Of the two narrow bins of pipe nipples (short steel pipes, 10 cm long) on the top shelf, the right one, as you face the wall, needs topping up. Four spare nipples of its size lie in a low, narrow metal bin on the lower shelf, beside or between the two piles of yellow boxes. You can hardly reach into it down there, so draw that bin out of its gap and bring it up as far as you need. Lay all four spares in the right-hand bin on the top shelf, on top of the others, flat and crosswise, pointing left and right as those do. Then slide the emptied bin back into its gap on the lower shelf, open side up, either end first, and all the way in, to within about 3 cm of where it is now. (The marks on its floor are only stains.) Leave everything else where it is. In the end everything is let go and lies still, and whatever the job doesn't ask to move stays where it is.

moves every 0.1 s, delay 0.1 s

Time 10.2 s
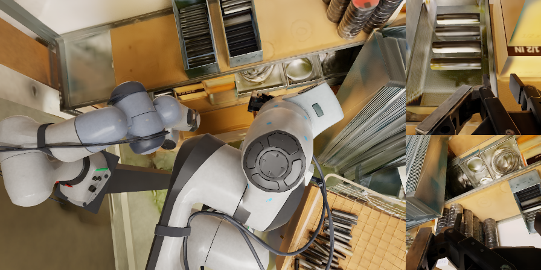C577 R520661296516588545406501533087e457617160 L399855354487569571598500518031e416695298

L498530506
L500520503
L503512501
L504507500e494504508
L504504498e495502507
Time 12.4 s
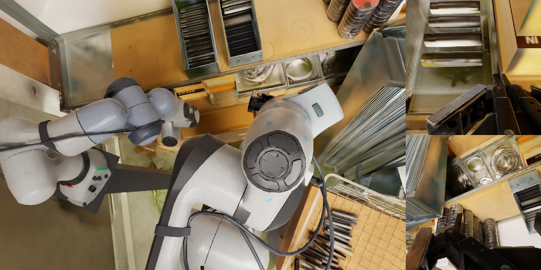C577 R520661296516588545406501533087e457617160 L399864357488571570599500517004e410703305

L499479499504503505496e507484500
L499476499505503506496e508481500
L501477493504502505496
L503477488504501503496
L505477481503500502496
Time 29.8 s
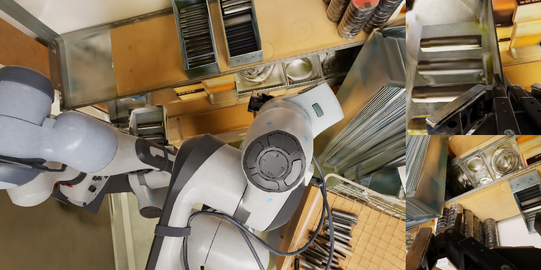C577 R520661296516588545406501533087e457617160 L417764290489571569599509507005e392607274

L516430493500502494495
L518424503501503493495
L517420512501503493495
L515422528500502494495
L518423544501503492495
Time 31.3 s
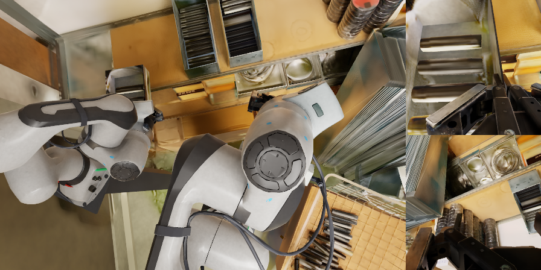C577 R520661296516588545406501533087e457617160 L411730319487573568599509508005e346591259

L529491545502504495495
L530493551502504495495
L532492546502503494495
L533493550502502494495
L534494553502502493495
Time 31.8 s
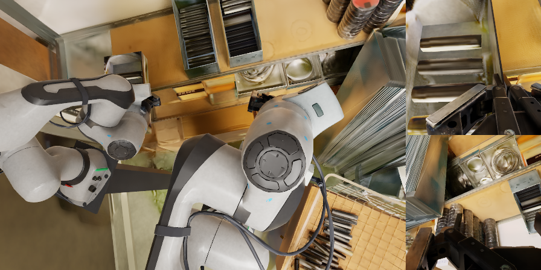C577 R520661296516588545406501533087e457617160 L408731332488573567599510507005e349591263

L534494558503502493495
L533493552503502494495
L532496554503501494495
L532498556503502494495
L531499561504502493495
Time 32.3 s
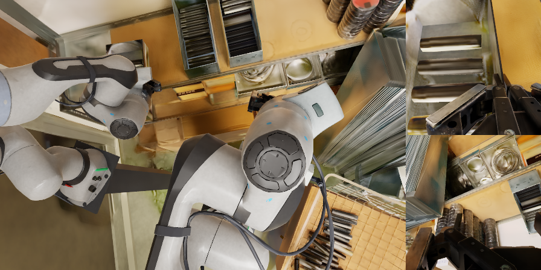C577 R520661296516588545406501533087e457617160 L407734345488573567599510507005e356592273

L530507561504501493495
L528514561504500492495
L529511548503501493495
L530513539503501493495
L530514533503501492495
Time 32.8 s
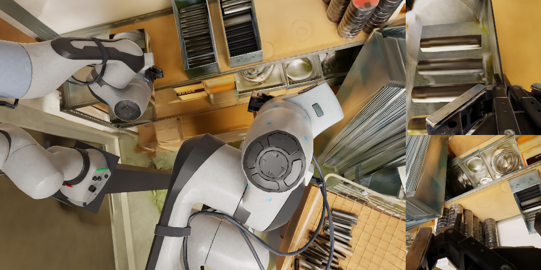C577 R520661296516588545406501533087e457617160 L406741358488573567599509508005e363595284

L530507528504501492495
L528503524504501493495
L526501520503501495495
L524501518502502495495
L524501517502502495495
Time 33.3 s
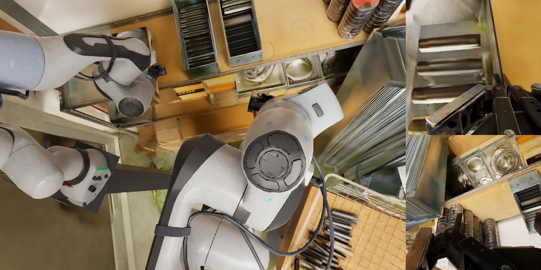C577 R520661296516588545406501533087e457617160 L408744362489573568599506509005e366597289

L524501517502502495495
L523501517502501495495
L523501517502501495495
L522501515501501496523
L519501512501501497523
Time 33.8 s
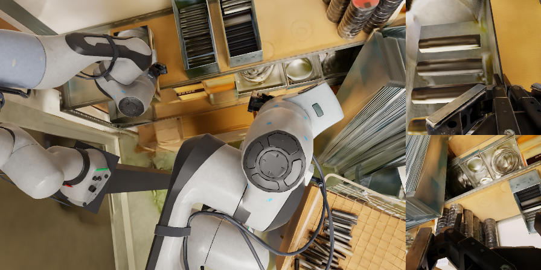C577 R520661296516588545406501533087e457617160 L410744364491572569600504508005e367598290

L515501507500501497523
L509502501499500498512
L504502496
L502500494
L502499493
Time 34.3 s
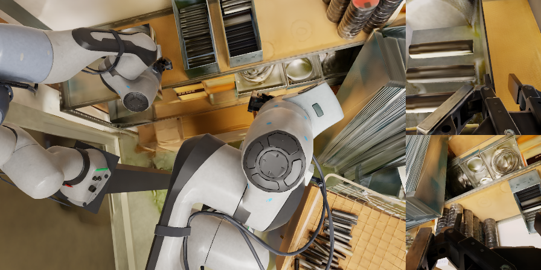C577 R520661296516588545406501533087e457617160 L413745368493571570600503508028e369599293

L502499493
L502499494
L501499495
L499498496
L499479491499497499500
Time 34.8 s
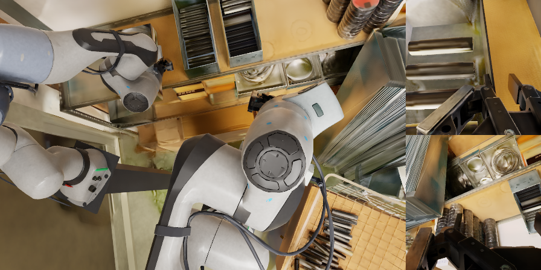C577 R520661296516588545406501533087e457617160 L415745367494572569600502507028e369599292

L499459485499495498500
L498444481498491496500
L495432481498488495500
L489441485497484493500
L482456490496481492500
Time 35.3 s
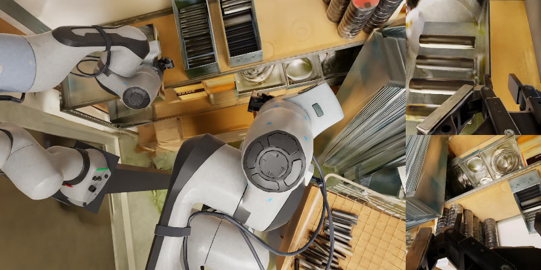C577 R520661296516588545406501533087e457617160 L417735362490576565598497518028e364595285

L476473493494478492500
L473487495492476493500
L472493497491476494500
L471494499492475494500
L471492500492475494500
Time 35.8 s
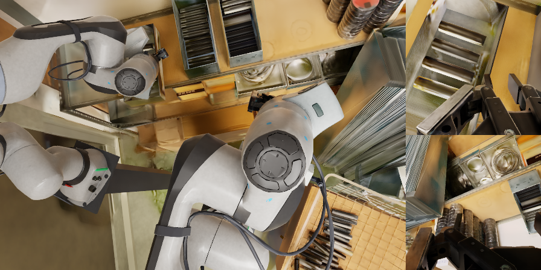C577 R520661296516588545406501533087e457617160 L416725359486583555588486545028e355592276

L472490501492475494500
L473488501492475494500
L474488500492476494500
L474489498492476494500
L475491496491476494500
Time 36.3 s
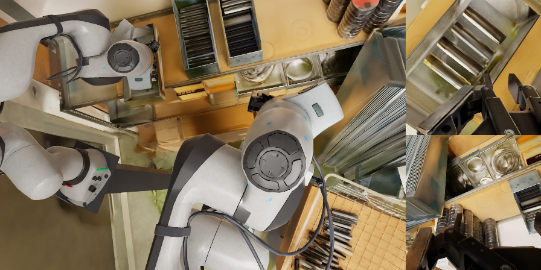C577 R520661296516588545406501533087e457617160 L412723359483590541568481571028e353592274

L475493495491476494500
L476494493490476494500
L477495492490476494500
L478495490490475493500
L479495489490475493506
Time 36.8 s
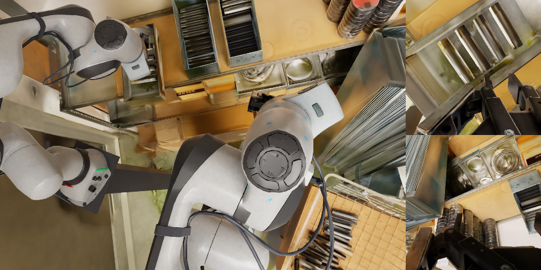C577 R520661296516588545406501533087e457617160 L408722358485595527542482589028e350591273

L479495488490475493506
L480495487489474493507
L481496485489474492500
L483496487491481495500
L484497486492482495500
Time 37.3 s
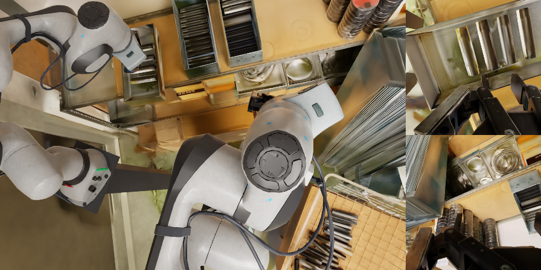C577 R520661296516588545406501533087e457617160 L405721356491599513512488599035e348591272

L484497484491481494500
L486498483492484495500
L484498483491484495500
L484498481491483494500
L486498482492487496500e491499487
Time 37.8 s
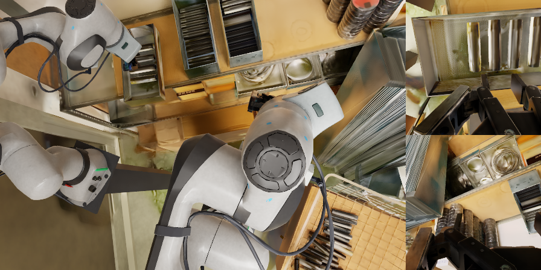C577 R520661296516588545406501533087e457617160 L403721356497600506491493599035e346591272

L487498484494492498500e493499487
L488499485495496500500
L488499486496497500500
L489499487496498500500
L488499487496498500500
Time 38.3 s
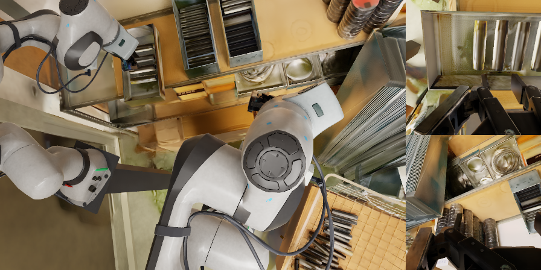C577 R520661296516588545406501533087e457617160 L403721354500600503483497599035e345591271

L489499489497499501500
L493498493
L497499496
hold
hold
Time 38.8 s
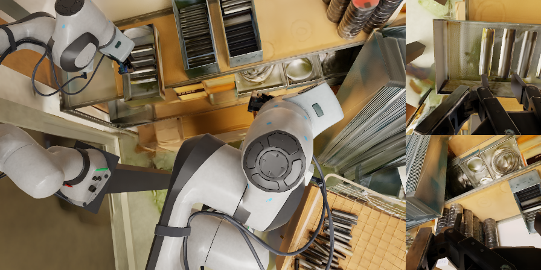C577 R520661296516588545406501533087e457617160 L400720351499600501481499598035e344591268

hold
L501501502
L501501502
L501501502
L501501502
L501501502
L501501502
L501501502
L500516502499500499500
L498531502
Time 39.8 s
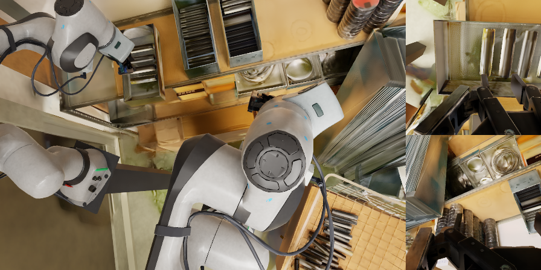C577 R520661296516588545406501533087e457617160 L400720351500600500482500598035e344591268

L498532502
L496542502500501499500
L495546501500503500500
L495541500500503500500
L495544500500503500500
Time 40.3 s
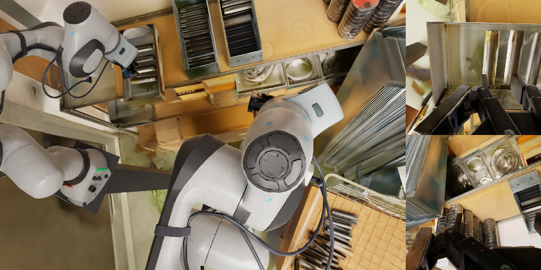C577 R520661296516588545406501533087e457617160 L399731350500600499484501599035e349591275

L496547500501503499500
L497538501
L497537501
L499534501
L500529502
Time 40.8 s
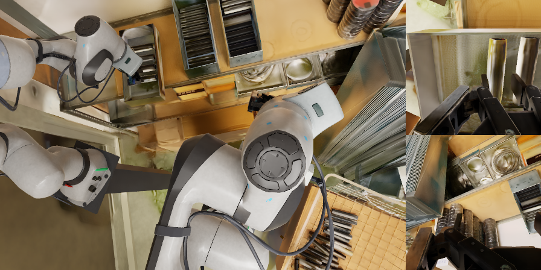C577 R520661296516588545406501533087e457617160 L397744350501600499487501599035e356594284

L501525501
L502519501
L504514501501501501500
L505510501
L505507502502502500500
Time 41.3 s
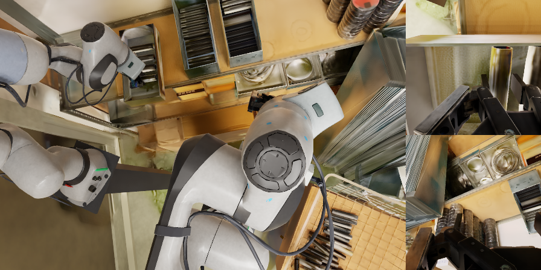C577 R520661296516588545406501533087e457617160 L396752349500600498487502599035e361596290

L505506503502502500500
L504505503502503500500
L504505502502503501500
L504504502502503501500
L504504502502502501465
